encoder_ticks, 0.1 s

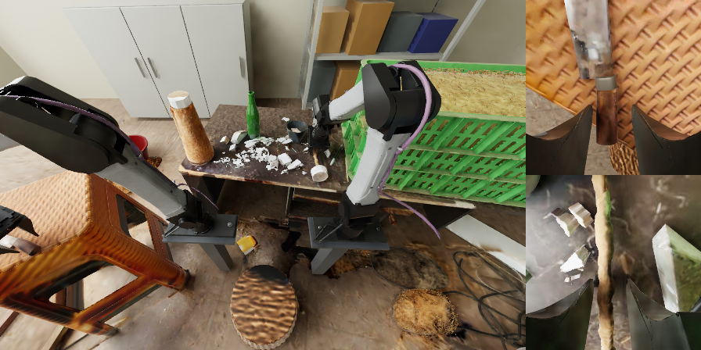R joints 10 100 54 -15 6 10, 360 -177 17, 48 -2 -87, -3 -100 1, 32. L joints 110 103 91 -59 13 34, -114 599 150, 10 38 -92, 96 -27 -1, 38. Camera -247 13 562, 65 4 -76, 4 -100 -2
2160,3190,2658,1877,2119,2164,32,3297,3224,3087,1380,2193,2430,38

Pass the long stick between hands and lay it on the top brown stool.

2160,3186,2660,1875,2118,2164,32,3297,3224,3087,1380,2193,2430,39
